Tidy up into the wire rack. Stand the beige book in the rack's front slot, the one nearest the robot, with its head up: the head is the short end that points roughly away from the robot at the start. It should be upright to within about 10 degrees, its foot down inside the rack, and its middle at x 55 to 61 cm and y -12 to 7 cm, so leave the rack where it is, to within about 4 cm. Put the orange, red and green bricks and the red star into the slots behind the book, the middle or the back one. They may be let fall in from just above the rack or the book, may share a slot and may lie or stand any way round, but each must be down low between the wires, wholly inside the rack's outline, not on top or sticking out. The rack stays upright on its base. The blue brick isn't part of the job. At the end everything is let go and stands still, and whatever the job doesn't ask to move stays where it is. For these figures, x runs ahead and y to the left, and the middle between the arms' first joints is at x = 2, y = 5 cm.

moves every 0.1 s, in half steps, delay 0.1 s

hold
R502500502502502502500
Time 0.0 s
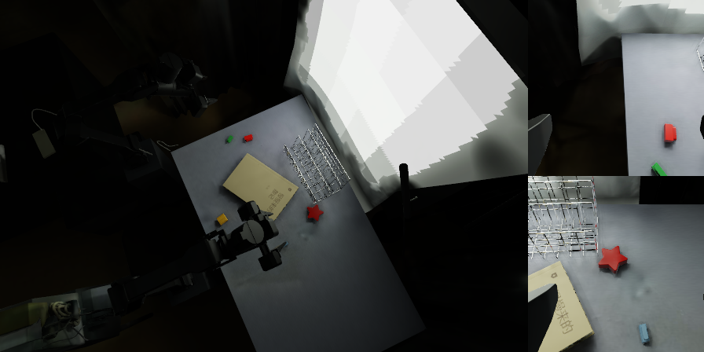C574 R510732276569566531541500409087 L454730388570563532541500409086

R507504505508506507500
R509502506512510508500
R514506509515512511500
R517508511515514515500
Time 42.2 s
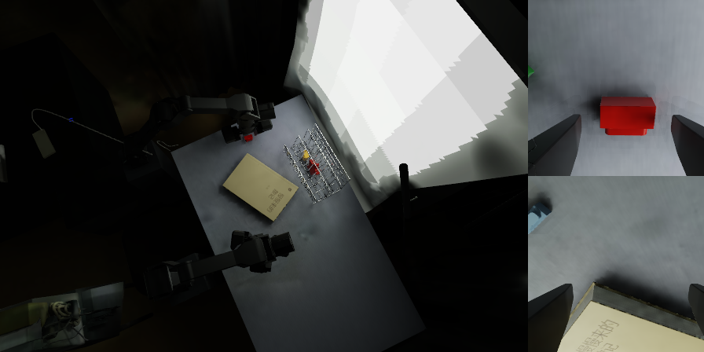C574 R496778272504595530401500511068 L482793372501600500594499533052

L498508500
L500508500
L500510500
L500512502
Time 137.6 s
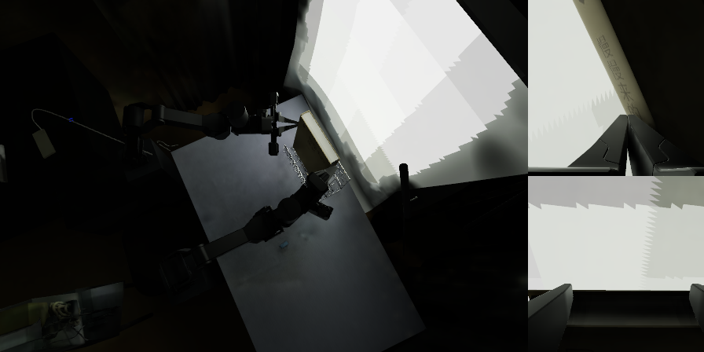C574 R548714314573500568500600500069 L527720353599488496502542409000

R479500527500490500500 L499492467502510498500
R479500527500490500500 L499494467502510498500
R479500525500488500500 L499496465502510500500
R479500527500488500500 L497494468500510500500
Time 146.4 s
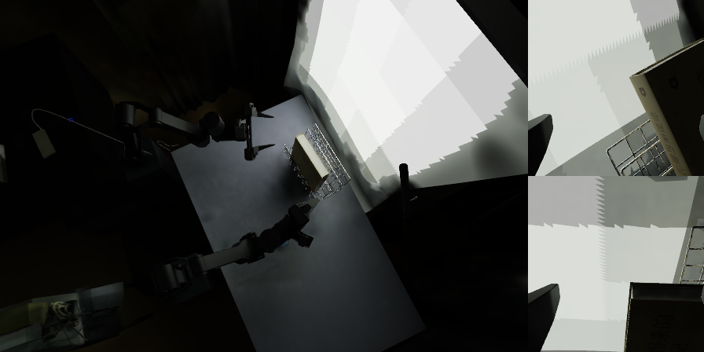C574 R539736296577497564504600501084 L507741356598483496504544410085

hold
hold
hold
hold
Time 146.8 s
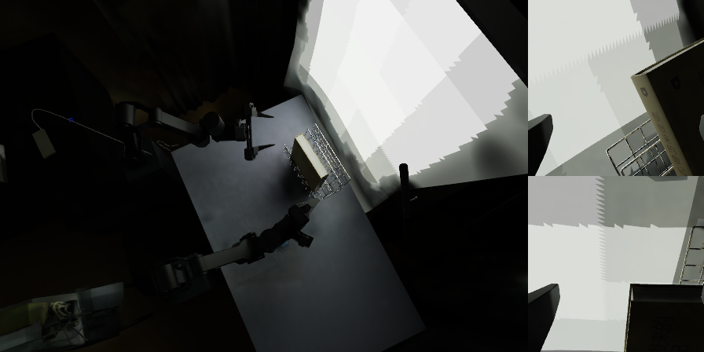C574 R539736296577497564504600501084 L507741356598483496504544410085

hold
hold
hold
hold
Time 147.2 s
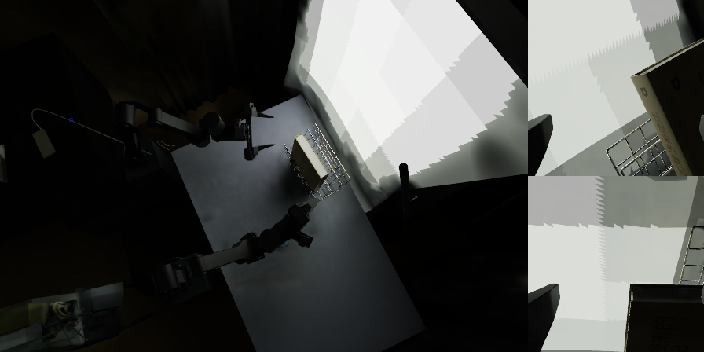C574 R539736296577497564504600501084 L507740356598483496504544410085

hold
hold
hold
hold
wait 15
done
